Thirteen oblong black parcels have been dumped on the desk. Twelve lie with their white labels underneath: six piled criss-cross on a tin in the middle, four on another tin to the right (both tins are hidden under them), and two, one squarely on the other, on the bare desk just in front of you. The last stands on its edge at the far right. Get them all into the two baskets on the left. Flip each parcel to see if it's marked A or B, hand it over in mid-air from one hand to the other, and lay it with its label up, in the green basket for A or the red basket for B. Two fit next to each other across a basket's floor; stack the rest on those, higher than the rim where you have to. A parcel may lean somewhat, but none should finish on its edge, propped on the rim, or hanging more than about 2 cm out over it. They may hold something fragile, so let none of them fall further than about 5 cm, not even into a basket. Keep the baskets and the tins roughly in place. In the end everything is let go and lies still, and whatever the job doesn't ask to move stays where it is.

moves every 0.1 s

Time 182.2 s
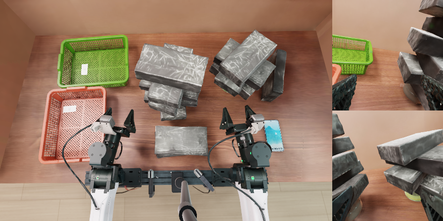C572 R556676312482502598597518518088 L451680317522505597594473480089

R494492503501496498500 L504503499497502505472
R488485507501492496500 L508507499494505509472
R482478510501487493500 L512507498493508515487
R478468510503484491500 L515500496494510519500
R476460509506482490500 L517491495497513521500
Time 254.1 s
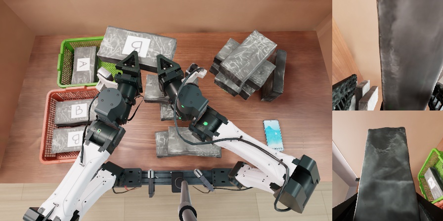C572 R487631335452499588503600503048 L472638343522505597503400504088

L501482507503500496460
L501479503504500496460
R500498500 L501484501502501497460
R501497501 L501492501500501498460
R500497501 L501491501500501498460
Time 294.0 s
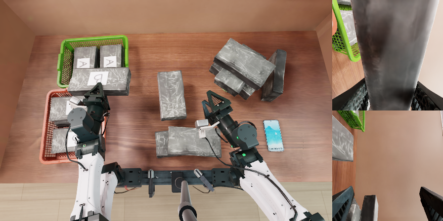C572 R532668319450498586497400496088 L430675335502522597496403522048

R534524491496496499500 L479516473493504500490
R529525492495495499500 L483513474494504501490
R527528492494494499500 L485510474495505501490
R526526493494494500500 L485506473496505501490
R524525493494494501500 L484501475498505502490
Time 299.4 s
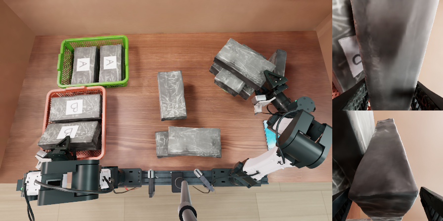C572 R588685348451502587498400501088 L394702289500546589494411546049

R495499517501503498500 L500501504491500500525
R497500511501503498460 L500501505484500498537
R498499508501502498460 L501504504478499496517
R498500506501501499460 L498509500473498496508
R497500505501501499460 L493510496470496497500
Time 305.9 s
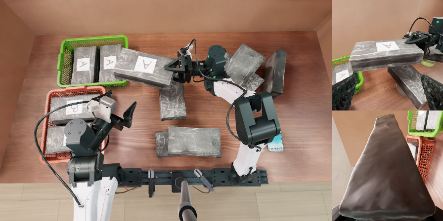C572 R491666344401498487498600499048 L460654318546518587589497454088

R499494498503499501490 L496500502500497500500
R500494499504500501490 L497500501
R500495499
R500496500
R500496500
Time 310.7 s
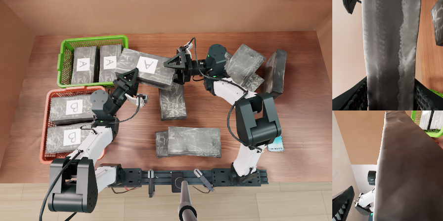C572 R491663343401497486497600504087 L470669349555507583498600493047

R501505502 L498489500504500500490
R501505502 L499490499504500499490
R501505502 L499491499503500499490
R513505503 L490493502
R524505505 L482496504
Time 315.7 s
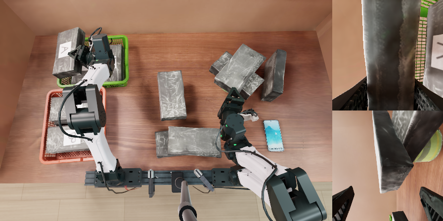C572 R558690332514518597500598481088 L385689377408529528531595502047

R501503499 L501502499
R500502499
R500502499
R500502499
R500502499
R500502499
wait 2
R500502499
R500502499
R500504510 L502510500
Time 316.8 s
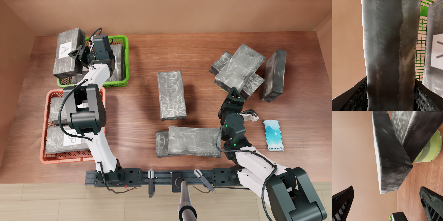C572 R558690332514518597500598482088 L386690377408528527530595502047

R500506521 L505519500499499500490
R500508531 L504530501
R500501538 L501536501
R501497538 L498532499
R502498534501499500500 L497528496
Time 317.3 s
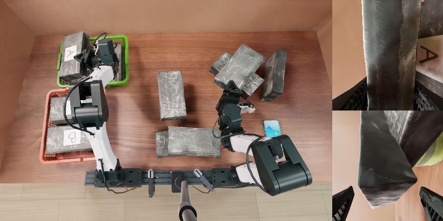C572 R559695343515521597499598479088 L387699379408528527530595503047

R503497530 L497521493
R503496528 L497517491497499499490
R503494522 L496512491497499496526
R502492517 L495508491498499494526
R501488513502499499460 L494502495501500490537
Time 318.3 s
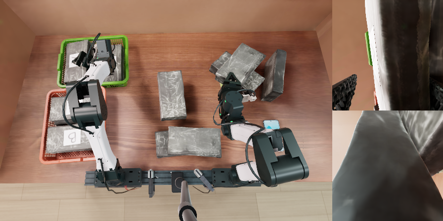C572 R560690352515520597499598480049 L387709376416549522550587496088

R503474504500499499460 L502489506511500482500
R503465504501499499460 L504490506510500484500
R495459504502497497460 L505489505509501488500
R487454504505495496490 L505489504508501492500
R473454504507491493490 L506487503506501494500
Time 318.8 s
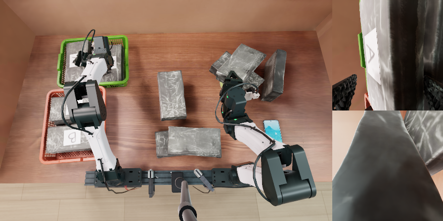C572 R558685351513526596502596473048 L389710377423558524560580501088

R461455503509488490490 L508485502505500495500
R463461502509489490490 L508484502505500496500
R465466500508489488490 L512478504506501497500
R464467500509490487490 L517473504505501498500
R466466501509490488490 L516470504505501498500
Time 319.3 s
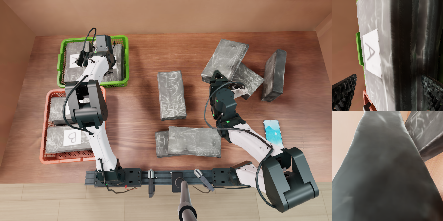C572 R541681349497524597519595477048 L393709377424561523562578500088

R464465501510489488490 L514460504507501498500
R463466501511489487490 L511452502508500498500
R467468502510490489490 L508453502508500498500
R466471502510489487490 L503450499511501495500
R463473501510488486490 L498452494512503492500
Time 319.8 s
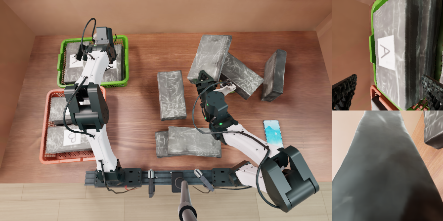C572 R527677347484519597536592488048 L397697378425561527564577503088

R468474502509489488490 L497461493510503491500
R465473502511487488490 L495465487511505488500
R461472501512485487490 L490473480511507484500
R454473499513482485490 L491475474512510482500
R452473498514480484490 L495473473513512481500
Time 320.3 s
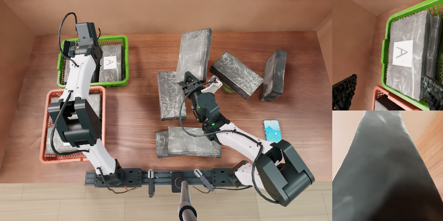C572 R513675345469516594552585502048 L393681374436564542575565515088

R455473498515480484490 L504475473513514481500
R456473498516480484490 L510478474513516480500
R459473498517480485490 L515483472512517480500
R461473498518479485490 L519484472513518481500
R464474498519479486490 L525485471513518481500
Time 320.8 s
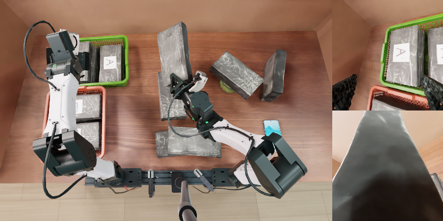C572 R499674344451513586565571527048 L395669364456565562588544516088

R466474497520478486490 L530485470513519482500
R470475497520478487490 L534487469513519482500
R475475498521479488490 L537488468514520482500
R482475500517484492490 L530495477510516486500
R488476502516487494490 L533498477509516487500
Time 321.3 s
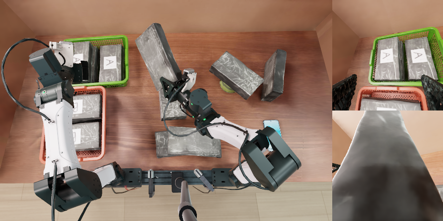C572 R490673341433510573565554553048 L405659354478558579596526507088

R491476503516487495490 L536500475509516486500
R492476504515489496490 L532502475507514487500
R494477504525492485490 L534498474509514488500
R495476504536495475490 L538500473510515488500
R497476505540497472490 L537503473508515488500
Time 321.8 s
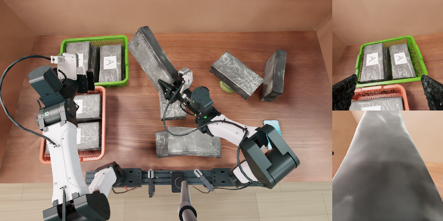C572 R489673340427509567567529569048 L416656345496549587599515496088

R498477507543498469490 L539502473508516488500
R498478507545498466490 L541504473508516489500
R499478507545498466490 L542506472507516489500
R499478507546498466490 L544507472507516489500
R499478507546498465490 L546508473507517490500
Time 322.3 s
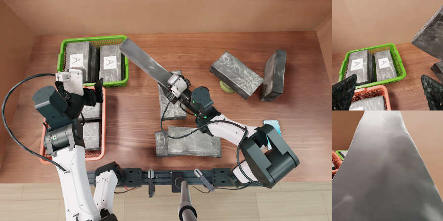C572 R489674340428510568562466570048 L429652335512537592599506484088

R499478507546499466490 L547510473507517490500
R499478507546499465490 L549511474506517490500
R499479507544499467490 L547513475505516491500
R499479507541499470490 L542514478504515492500
R499479507535499476490 L533515482502512493500
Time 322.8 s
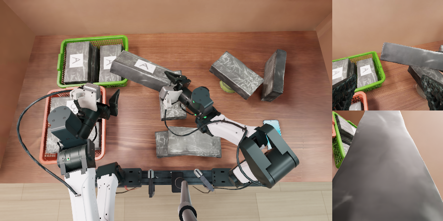C572 R489674341429509570533416543048 L446650325529524593595502469088

R499479507531499479490 L528515485501511494500
R499479507528499482490 L525516488500509495500
R499479506526499484490 L522517490500508496500
R499479506522499487490 L518516491499507497500
R500479507520499490490 L513516493499505498500
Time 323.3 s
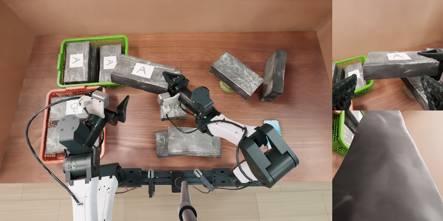C572 R490674342430508571509402519048 L454650321538518591592499461088

R499479506518499492490 L512516493499505498500
R499479506516499493490 L512516493499505498500
R500481507515500493490 L512516493499505499500
R500480507514500494490 L511515494499504499500
R500480507511500497490 L508515496498503499500
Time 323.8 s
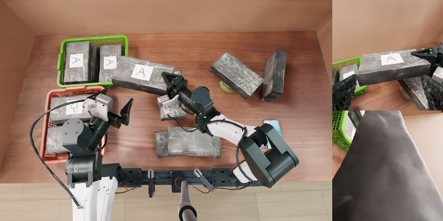C572 R490673342430507571496400506048 L458650319542516589591499458088

R500481506508500499490 L505515498498502499500
R500480506506500501490 L503515498498502500500
R500480507505500502490 L504515498498503500500
R500480507505500503490 L504515498498503500500
R500480507505500503490 L504515498498503500500
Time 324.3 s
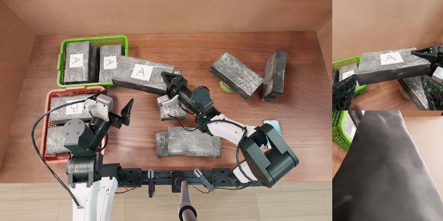C572 R490672342430506571494400502048 L458652319541517590591498459088

R500483505504500503490 L503511498
R500488503503499502490 L503506498
R500493501 L503502498
R500495500 L503501499
R500497500
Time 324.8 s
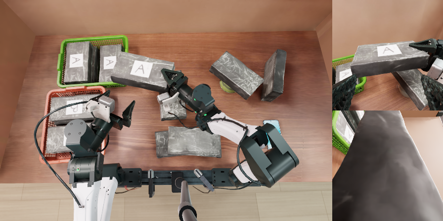C572 R490669344430503571496400499048 L459654319543518588590497457088

R500498500
hold
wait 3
L499500500509504521500
L499500500519507542500
L500500500527511559500
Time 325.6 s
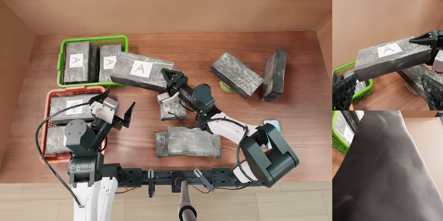C572 R490669344429502571496400499048 L459654319544518588586521453088

L500500500531512568500
L499500500532513572500
L499500500533513573500
L498507508528511556500
L498514516523510537500
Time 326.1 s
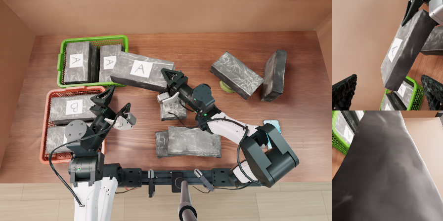C572 R490669344430502571496400499048 L459653320543515589532590469088

L499525522515510523500
L500533524510511516500
L501532522508511512500
L502530519507511509500
L503527517507510507500
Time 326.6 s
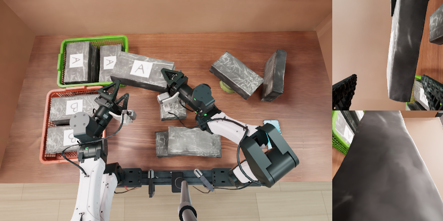C572 R490669344430502571496400499048 L459661331551506586509599488088

L503525517506509506500
L506521517503506504500
L508518519500504502500
L512509520
L515506523
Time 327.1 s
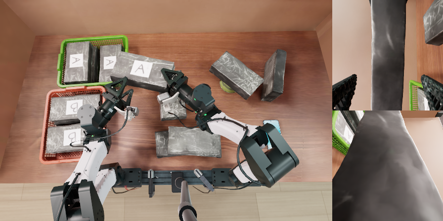C572 R490669344430502571496400499048 L463670337559505581504599491088

L513498526
L510490530502497500500
L506486526503496500500
L503487522502496500500
L500487516502497499460
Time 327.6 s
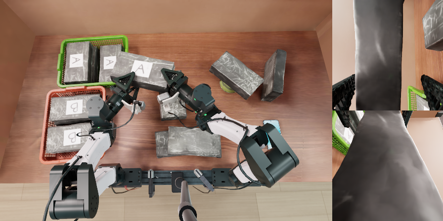C572 R490669344430502571496400499048 L468672344559507581503599489078

L499487513502497499460
L499489510502498499460
R499498499 L498496508499498499460
R499498499 L498497507499498499460
R499498499 L498497507499498499460
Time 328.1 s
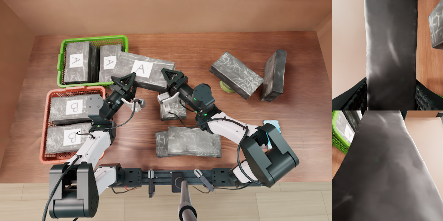C572 R490669344430503571495400499048 L468669345559505581503600492047

R499499499 L498498507499498499460
R498499499499500501540 L498498506
R498499498499499501540 L497499505499497499490
R499501499499499500531 L497498503
R500508497498500498500 L500491500503500499490
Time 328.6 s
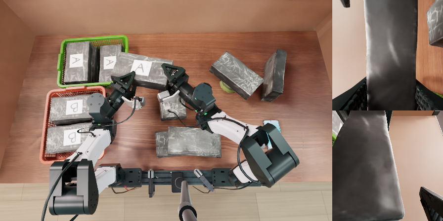C572 R490666345430499572498400497087 L467672347556508583504599488047

R500509498498500498500 L502490499503501500490
R500508498498500498500 L503491498503502500490
R500509498498500498500 L503491498503502500490
R505507493 L494493501503502500490
R510507489 L486493503
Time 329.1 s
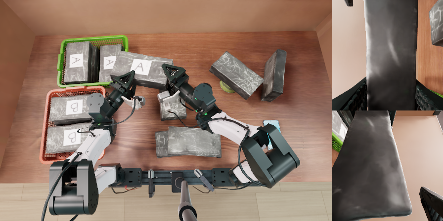C572 R491666344430500572498400498088 L466670347556506583504599491047

R516508483 L478499509500497500490
R520510482 L473507514497492501490
R523512483498500498500 L472513520494485501490
R527513486498502497500 L468516525493480501490
R534519491498504497500 L465517528492475501490
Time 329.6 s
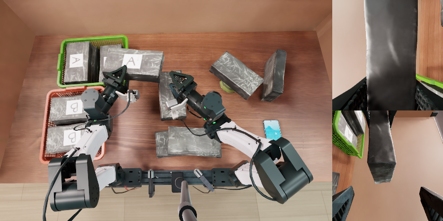C572 R499667336431500572498400498088 L457670354545508589505599488047

R538523494497505497500 L464518529492472501490
R541527497497506496500 L464517528492471501490
R541525497497507496500 L466516527492471500490
R541524496497507496500 L466515525492470499490
R540524496498506496500 L466515523492470499490
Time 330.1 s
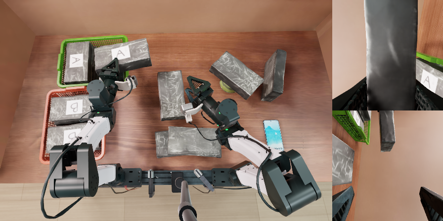C572 R515674335439505579495400502088 L445676365514517598509598481047

R540525496498506496500 L466514521492470498490
R540527495497506496500 L467514520493470498490
R540526494497505496500 L468513518493470497490
R539525494497505496500 L469513516493470497490
R538525493497505497500 L470512514494469497490
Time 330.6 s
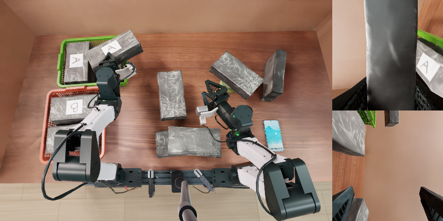C572 R533681334448508585493400506088 L435680373481527594518595476047

R537525492497505497500 L471511513495469496490
R538525492496504497500 L473510511495469496490
R537526492496504496500 L473509509496469496490
R536526492496504497500 L475508507497469496490
R535528491495503497500 L476507506498469495490
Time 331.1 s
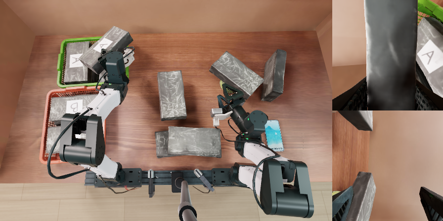C572 R551687333458511590492401508088 L426683379452537580531592476047

R535531491494503497500 L478507504498470495490
R534529491494503497500 L480505503500469495490
R533529490494503498500 L482504502501470495490
R534528490495503498500 L484504502502470495490
R533529490495503498500 L485503501503471496490
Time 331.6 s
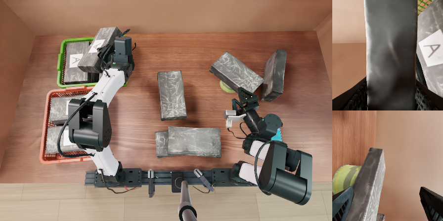C572 R568694332468516594491401513088 L420686380432547556544588480047

R531528490495503499500 L487502501505472497490
R519521491496501499500 L490501499506479499490
R517518493496500499500 L492501499507482499490
R517515494497501499500 L493502497504484500490
R519515496497502499500 L494503498503485501490
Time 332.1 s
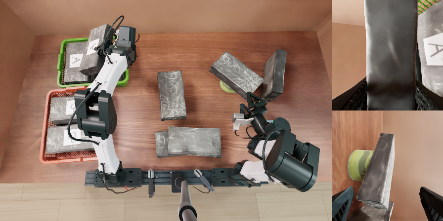C572 R578701329474520594492402519088 L418686380423550540552585493047

R516512498 L494505499503487502490
R514509499 L495505498502489502490
R512509498499500499500 L495504497501491503490
R510508498 L495504498501492503490
R509508498499501499500 L495504498500493504490
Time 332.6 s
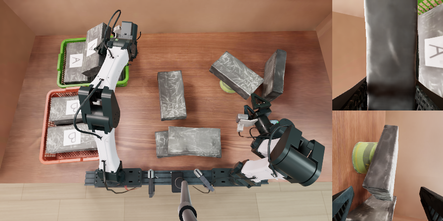C572 R583703328476521595492402520088 L417686380421552534555583500047

R510508499 L495505497499493504490
R510508499 L495506497498494504490
R510507499499501499500 L495505497499494505490
R506506499 L495505497499495505490
R504505499 L495505497498496506490
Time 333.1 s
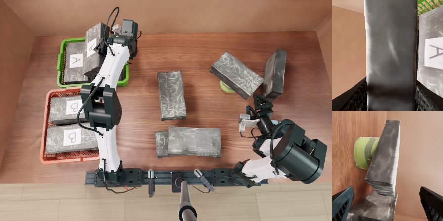C572 R586704328477522595491402520088 L417686380421553531556582504047

R503505499 L495505497497497506490
R503505499 L496505497497498506490
R503505499 L497505497497499505490
R503505499 L498502498498499503490
R502505499 L498502498498500502490
